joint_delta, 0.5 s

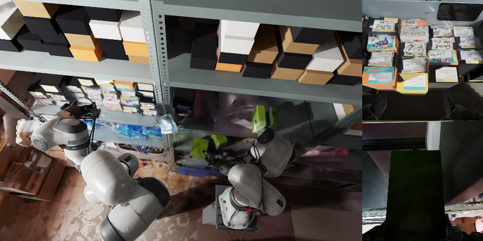R joints -37 94 10 -109 92 106 -111, 359 -144 55, 55 83 -9, -8 -5 -100, 77. L joints 50 -58 -1 -168 -67 134 -92, 348 522 685, 85 0 -52, 0 100 0, 89. Camera -181 19 1520, 49 2 -87, 7 -100 2

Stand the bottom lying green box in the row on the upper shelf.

R496328424312459480647460
